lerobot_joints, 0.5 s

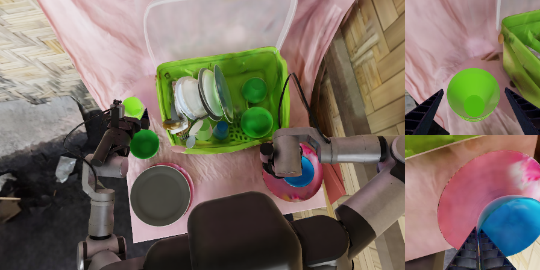R joints -65 -83 71 -140 -78 87 -3, 195 -286 113, -5 -20 -98, -17 -96 21, 5. L joints -18 29 -5 -103 33 46 94, 546 202 124, 83 -30 -47, -35 -94 0, 103. Camera 150 17 1076, 24 -5 -97, -22 -98 0
{"right_j1.pos": -64.7, "right_j2.pos": -82.5, "right_j3.pos": 70.7, "right_j4.pos": -139.9, "right_j5.pos": -77.6, "right_j6.pos": 86.9, "right_j7.pos": -3.5, "right_grip.pos": 4, "left_j1.pos": -17.5, "left_j2.pos": 28.6, "left_j3.pos": -4.7, "left_j4.pos": -102.6, "left_j5.pos": 33.1, "left_j6.pos": 45.6, "left_j7.pos": 94.1, "left_grip.pos": 99}

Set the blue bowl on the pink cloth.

{"right_j1.pos": -75.9, "right_j2.pos": -73.8, "right_j3.pos": 65.7, "right_j4.pos": -141.7, "right_j5.pos": -87.8, "right_j6.pos": 96.4, "right_j7.pos": -3.1, "right_grip.pos": 0, "left_j1.pos": -14.5, "left_j2.pos": 32.9, "left_j3.pos": -0.9, "left_j4.pos": -113.1, "left_j5.pos": 36.7, "left_j6.pos": 53.6, "left_j7.pos": 90.8, "left_grip.pos": 96}
